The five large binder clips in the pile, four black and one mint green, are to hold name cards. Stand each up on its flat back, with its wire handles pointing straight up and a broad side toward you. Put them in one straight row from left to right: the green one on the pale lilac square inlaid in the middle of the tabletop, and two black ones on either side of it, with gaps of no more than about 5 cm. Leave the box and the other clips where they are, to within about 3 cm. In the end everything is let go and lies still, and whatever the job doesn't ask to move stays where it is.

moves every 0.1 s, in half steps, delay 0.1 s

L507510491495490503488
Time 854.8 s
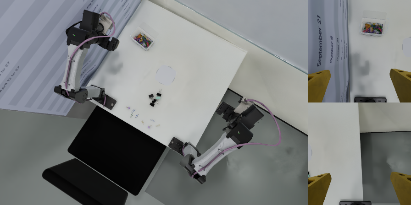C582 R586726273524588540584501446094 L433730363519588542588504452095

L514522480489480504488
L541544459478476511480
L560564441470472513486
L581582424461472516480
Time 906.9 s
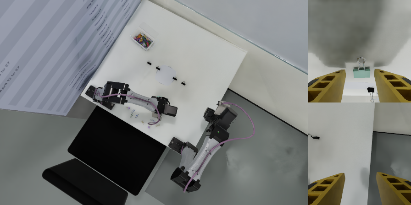C582 R574756274520588544591500459050 L501799301508591541401503514045

L497510511
L496510509
L496508509
L499504505
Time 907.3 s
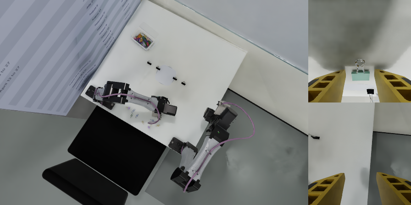C582 R574756274520588544591500459050 L500800302508591541401503513045

hold
hold
hold
hold
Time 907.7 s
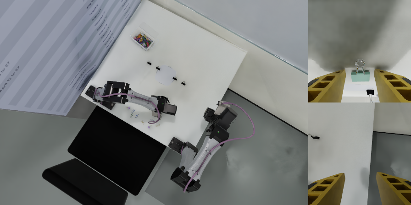C582 R574756274520588544591500459050 L500800303509591541401504513045

L497500499500500500478
L497500499500500500478
L497500499498500501488
hold
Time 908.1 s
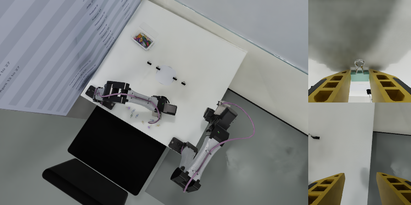C582 R574756274520588544591500459050 L501800303509591541401504513028

L485482490485498509500
L473464481470496516500
L480444486446466511506
L495426491430436504500
L526422508426406486500
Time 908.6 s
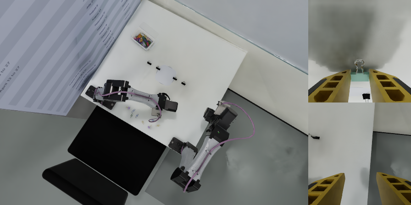C582 R574756274520588544591500459050 L498798304498597525400498500028

L541430515427388476500
L544442520430382465500
L553442522432380456500
L562436531440380442500
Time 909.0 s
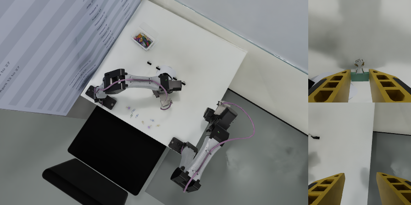C582 R574756274520588544591500459050 L501793312505600496417502445028

L573432541446380432500
L576430550456378422500
L581426561462378413500
L577420571474376406500
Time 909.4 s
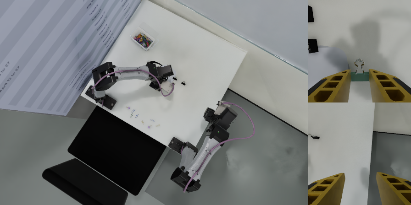C582 R574756274520588544591500459050 L502792318535593490466503406028

L577412582485374400500
L567408590501372395500
L558404598512368395500
L544408595524368400500
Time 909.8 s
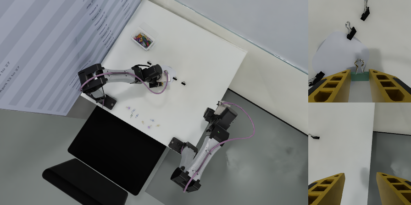C582 R574756274520588544591500459050 L504793327561577521527505404028

L535408586534370401500
L530420578540380411500
L519442568543388423500
L523470554534416440500
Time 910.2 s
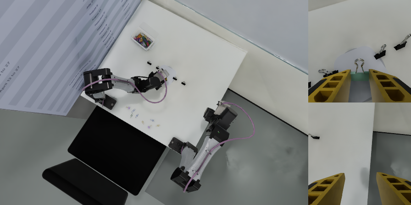C582 R574756274520588544591500459050 L508792335556551565573507432028

L533486543527440451500
L537490531516466460500
L536498518508482467500
L527496510505490474500
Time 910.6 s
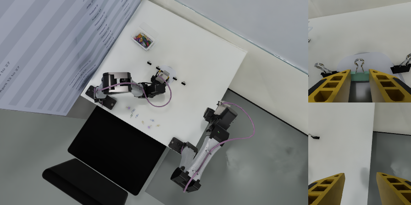C582 R574756274520588544591500459050 L510799340545539580585508448028

L526496505503494477500
L522496501501496483500
L517500497500498488500
L514498496499500491500
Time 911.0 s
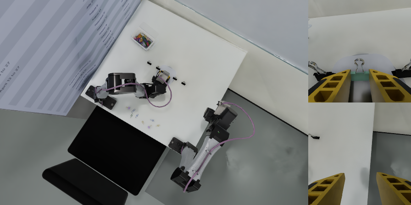C582 R574756274520588544591500459050 L512800341545535582587503451028

L511498496500500493500
L511498496500500493500
L511498496500500493500
L511498496499500494500
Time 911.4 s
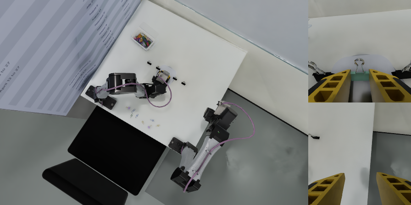C582 R574756274520588544591500459050 L512800341545534582587503451028

L511498496
L510498497
L508498498
L506498499
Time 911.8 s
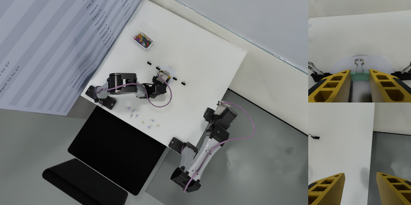C582 R574756274520588544591500459050 L513800341545534582587501451028

L504498500
L503498498
hold
hold
L502498499500502500523
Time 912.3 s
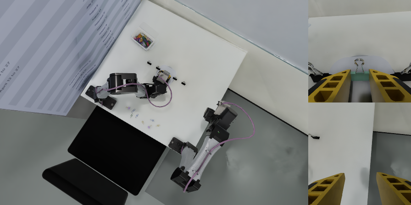C582 R574756274520588544591500459050 L513800341545534582588500452028

L502498499500502500523
L498498497500500500514
L492498495
L484494484500498504500
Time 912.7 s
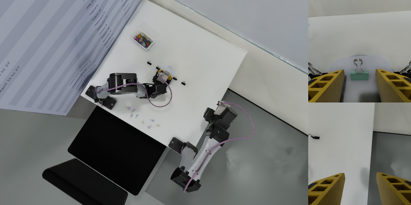C582 R574756274520588544591500459050 L513801341546534582587501451049

L474488476500498507500
L446476467493502516500
L419458465487504522500
L384444485475508529500
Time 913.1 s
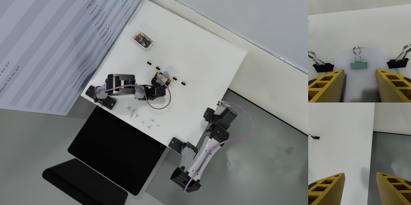C582 R574756274520588544591500459050 L507800336545540580586505449049

L365442503464512533500
L346450515457514537500
L333460525456514543500
L334470515454520544500
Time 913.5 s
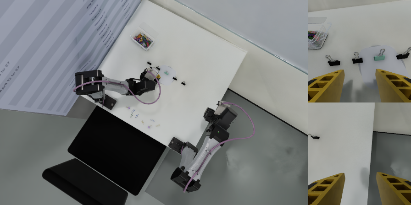C582 R574756274520588544591500459050 L488783339544556570584502446049

L337476504452526545500
L342474501451530543500
L355460498452534537500
L367446502457532530500
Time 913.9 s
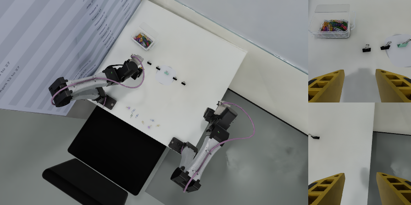C582 R574756274520588544591500459050 L463774346536575555582502443049

L372440504463532524500
L387448506470526520500
L404452510477520516500
L439468506483516510500
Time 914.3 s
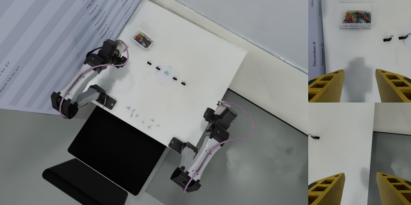C582 R574756274520588544591500459050 L442763354529586543582502442049

L459474506490512506500
L481482500497510502500
L490482499502506499500
L497484499503506498500
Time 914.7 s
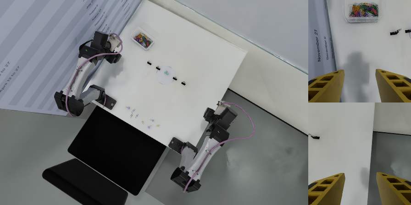C582 R574756274520588544591500459050 L436761355526589538581501441049

L500484500505504497500
L501484502505504497500
L500484500505502497500
L500484500505502497500
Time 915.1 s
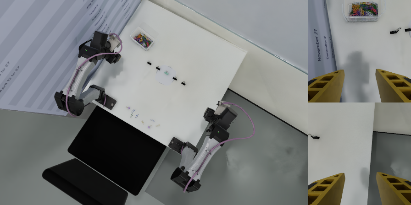C582 R574756274520588544591500459050 L436761355526589537580501440049

L501484502505502497500
L501486502505502497500
L500490500
L499494498
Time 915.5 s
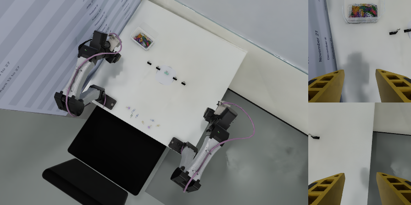C582 R574756274520588544591500459050 L436759355527588538580501440049

L500496500
hold
hold
hold
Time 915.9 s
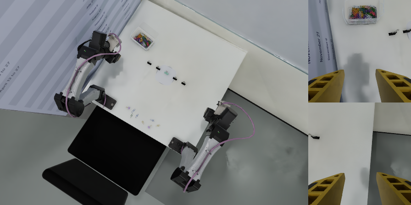C582 R574756274520588544591500459050 L436759355528588539580501440049

hold
hold
hold
hold
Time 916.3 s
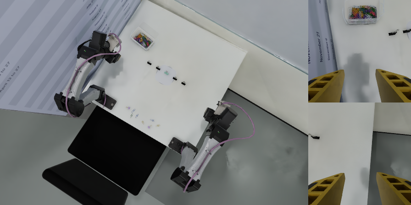C582 R574756274520588544591500459050 L436759355528588539580501440049

hold
hold
hold
hold
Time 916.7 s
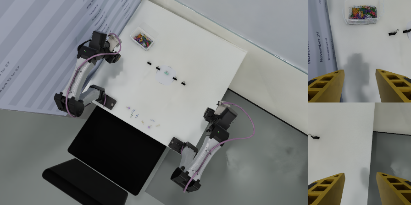C582 R574756274520588544591500459050 L436759355528588539580501440049

hold
hold
hold
hold
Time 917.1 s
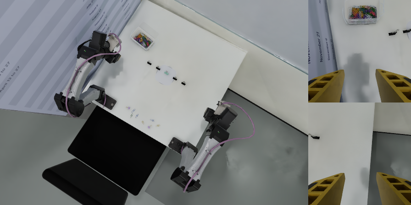C582 R574756274520588544591500459050 L436759355528588539580501440049

done
